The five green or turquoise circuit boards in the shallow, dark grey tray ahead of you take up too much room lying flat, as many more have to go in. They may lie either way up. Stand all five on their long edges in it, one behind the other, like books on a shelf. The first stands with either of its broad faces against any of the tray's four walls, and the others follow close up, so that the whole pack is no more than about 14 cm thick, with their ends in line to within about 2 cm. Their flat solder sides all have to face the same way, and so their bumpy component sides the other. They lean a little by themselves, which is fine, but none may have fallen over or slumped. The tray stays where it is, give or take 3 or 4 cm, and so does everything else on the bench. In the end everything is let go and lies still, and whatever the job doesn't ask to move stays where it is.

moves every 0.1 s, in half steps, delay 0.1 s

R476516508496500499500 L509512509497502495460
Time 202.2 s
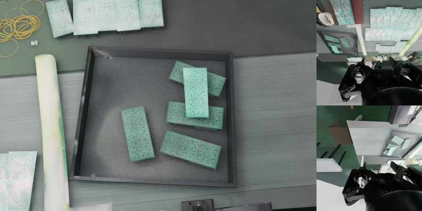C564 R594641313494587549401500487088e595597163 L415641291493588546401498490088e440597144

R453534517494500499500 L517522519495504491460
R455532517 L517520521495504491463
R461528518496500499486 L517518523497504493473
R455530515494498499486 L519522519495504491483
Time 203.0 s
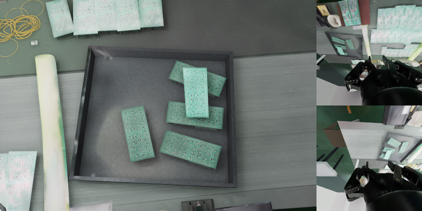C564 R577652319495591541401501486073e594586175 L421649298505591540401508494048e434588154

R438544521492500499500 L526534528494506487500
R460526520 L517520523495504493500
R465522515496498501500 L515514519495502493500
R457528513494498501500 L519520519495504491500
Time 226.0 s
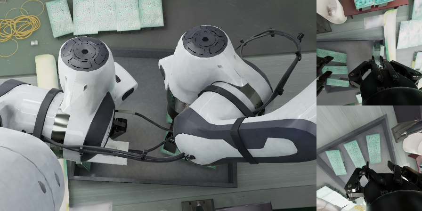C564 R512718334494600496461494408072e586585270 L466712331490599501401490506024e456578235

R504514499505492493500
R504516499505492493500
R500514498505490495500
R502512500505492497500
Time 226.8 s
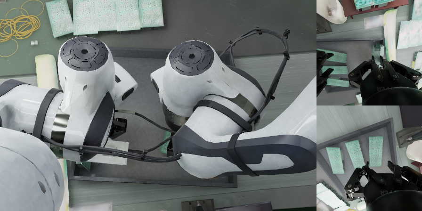C564 R514721333500600500469499405072e584585270 L466712331490599501401490506024e456578235

hold
hold
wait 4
R500520500 L498524500
R500542500 L496548499
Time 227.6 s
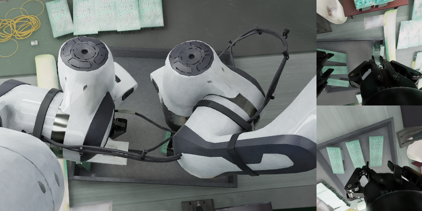C564 R514722333500600500469500405072e584587272 L466712330490600500401490506024e458579236

R498552500 L493562503
R498546502 L497556506
R499534504 L497540504
R500536502 L495532503
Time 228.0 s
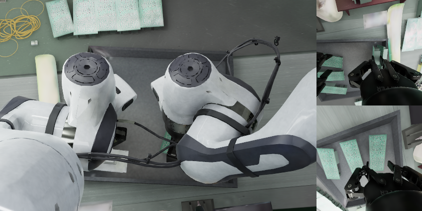C564 R513732333500600500469500405072e583591277 L465724330490599500401490506024e461582240

R500530502 L495524503
R500520502 L499516504
R500504502500500500460 L499506504500500500514
R500498500500500498460 L499504504500500500505
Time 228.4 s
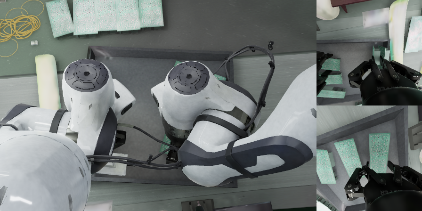C564 R513737333500600500469500405068e582593279 L465727330490599500401490506024e463584243

R500494500500500500460 L499500504500500500505
R500490498500500500460 L500500502
R500470498500500500460 L498488500
R502450498500500500460 L496476499
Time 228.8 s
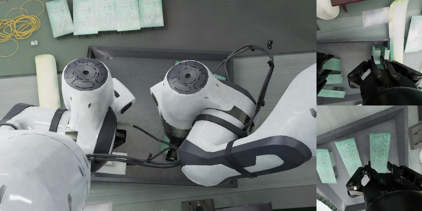C564 R513735334500600500469500405059e582592278 L465726331490600500401490506029e462583242

R498442500491508507490 L494460499
R494448501482518513490 L494454499
R488460510477522519490 L502452498504492490519
R481464515477524519490 L510452500505486481519
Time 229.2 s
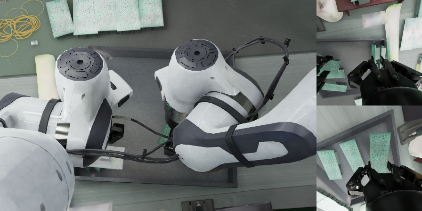C564 R512725335492599491458488410059e586590276 L465717331493600501400493503031e457580238

R471470514476524521490 L518460499507482471517
R471472516476522521490 L526466502507482469508
R473474520476522521490 L536474504507482467500
R471474520476524521490 L538476504507482467500
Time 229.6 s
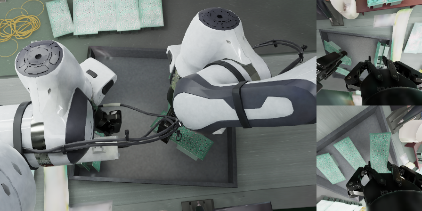C564 R506719339475594478446467423059e592594280 L470708332515599506402516489048e450576232

R468476521476524521490 L538478506507482467500
R469478519476524521490 L540480506507482469500
R468480523476524521490 L543482507507482469500
R468480523478524521490 L543484507509480469500
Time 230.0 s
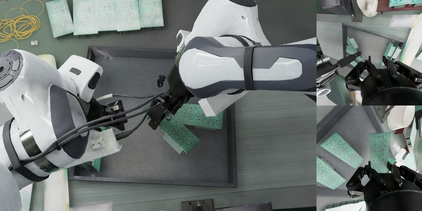C564 R500716344457585469439447441059e597601286 L479703333537592514411540477048e447575230

R468480523478524521490 L541490507509480467500
R468480523478524521490 L543494507507482467500
R468482523476524521490 L543502513507482469500
R468482525476522521490 L542512517507482469500
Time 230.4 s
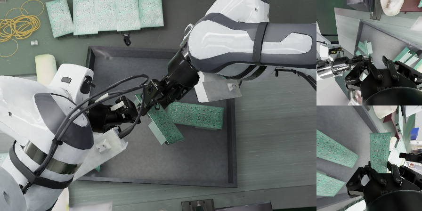C564 R494713349440572466438431463059e600608291 L488700335555579526427561468048e448575230

R479486515488512512490 L525516510505488483500
R493490505497504504490 L515520508
R499490496 L511518510
R498492498 L514524512
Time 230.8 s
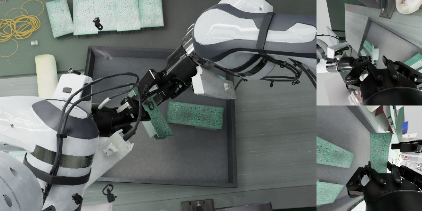C564 R491712351434567466440426470059e602611293 L493703336560574530434567466048e450576233

R500494500 L511524508
R500494500 L509514507
R500494500 L507512505
L507516505
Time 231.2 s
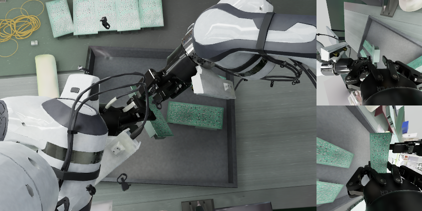C564 R491712351434567466440426470059e602611292 L495706338560574530434567466048e453578236

L507516505
L505514505500500502488
L505512505500500502488
L504510503500500500490
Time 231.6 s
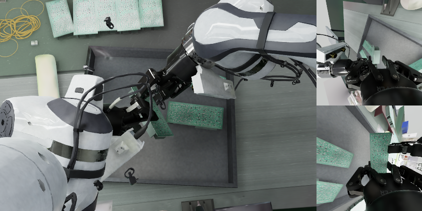C564 R491712351434567466440426470059e602611292 L496708339560574530434567466036e454579237

L502508502
L498506500
L498506500
L498506500
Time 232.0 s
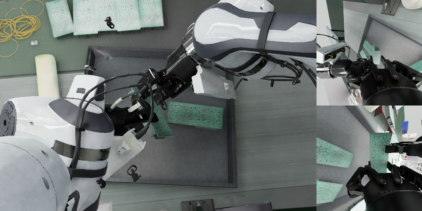C564 R491712351434567466440426470059e602611292 L497708339560574530434567466036e455579238

L498504500
hold
hold
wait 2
L500502502500500502464
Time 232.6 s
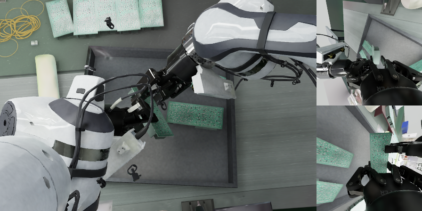C564 R491712351434567466440426470059e602611292 L497709339560574530434567466036e455579238

L502504502500500502464
R500500500500500500514 L500502502500500500467
R500500500500500500513 L498502500500500500476
R502498500500500500513 L498500500500500500476
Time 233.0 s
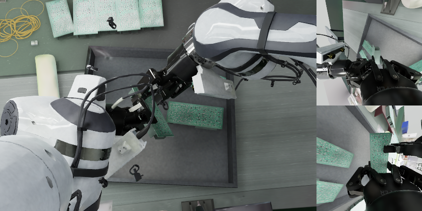C564 R491711351434567466440426470066e602611292 L497709339560574530434567466024e455579238

R506496503500500500506 L500498500500500500476
R515488506 L496502499
R522478512 L491508494
R533478521509488491500 L478508488498508514490
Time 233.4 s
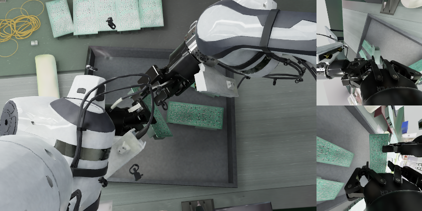C564 R494709352434567466440426470072e602609291 L496710339559575530434567466024e455579238

R538484528519478483500 L472502487494516525490
R533498536522476477500 L469492489491518533490
R531508537522478479500 L470492487493518533490
R534518540522478479500 L466498484493518533490
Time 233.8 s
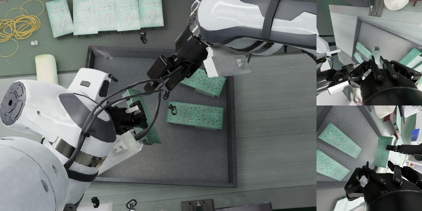C564 R501707358449580468438440450072e598606290 L489710336546587520417550474024e455578236

R536516542522478479500 L468498485493518531490
R532514542522478477500 L467494489493518531490
R530518541522478477500 L466496486491518533490
R532522542522478477500 L468498487491518533490
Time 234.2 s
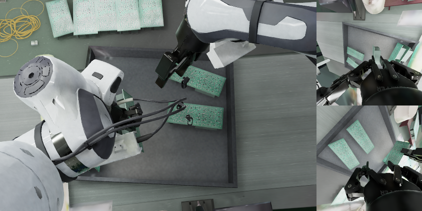C564 R508709367467591475440459431072e592606290 L483710333526596510405528484024e454578234

R532524542522476479500 L467496489493518533490
R530524541522476479500 L467498491493518533490
R528524541522478479500 L467500489493518533490
R516516525514488486500 L480500497497510520490
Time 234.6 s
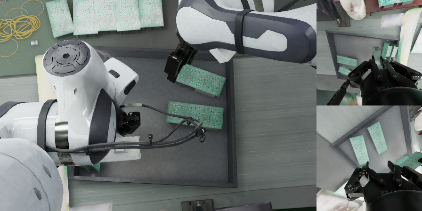C564 R515714375485598485449480416072e587606291 L476710331504600503400504498024e455578234

R513518520512490488500 L484504497497508518490
R518518525514486488500 L483508495497510520490
R516522527514486486500 L482508497497510522490
R506514515509492493500 L494502501498506512490
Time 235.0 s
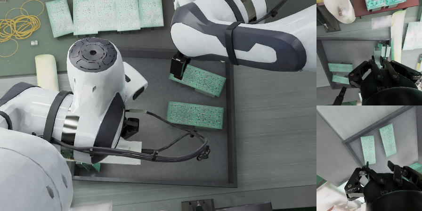C564 R518717379494600493455491411072e585607291 L473712330491600501401491505024e457578234

R506514511507496495500 L494500501
R508514511505496497500
R509518509505494495500
R502516511505496497500
